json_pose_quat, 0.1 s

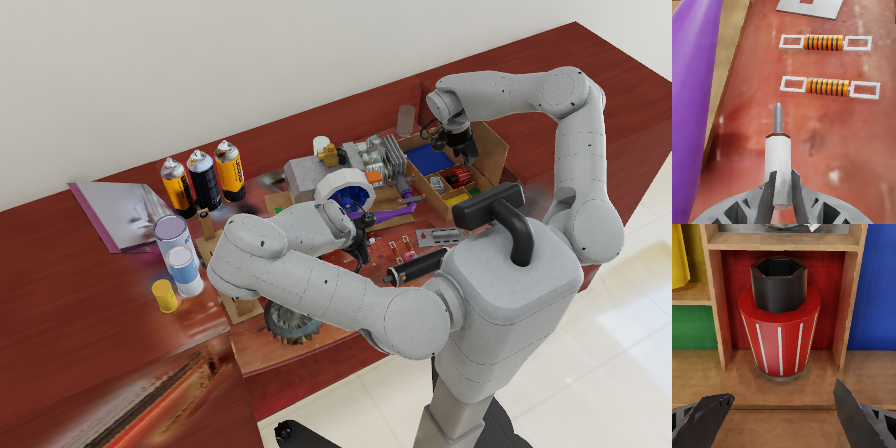R 486 -342 100, -1 -34 -94, 100 -2 0, 53. L 369 45 84, 22 -57 -79, -97 -1 -25, 11. Camera -363 525 1178, 57 -31 -76, -48 -88 0
{"right": {"position": [0.486, -0.342, 0.100], "rotation": [0.121, 0.704, 0.688, -0.126], "gripper": 0.053}, "left": {"position": [0.369, 0.045, 0.084], "rotation": [0.121, 0.648, -0.691, 0.297], "gripper": 0.011}}

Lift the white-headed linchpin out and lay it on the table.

{"left": {"position": [0.380, 0.061, 0.064], "rotation": [0.157, 0.746, -0.553, 0.335], "gripper": 0.000}}
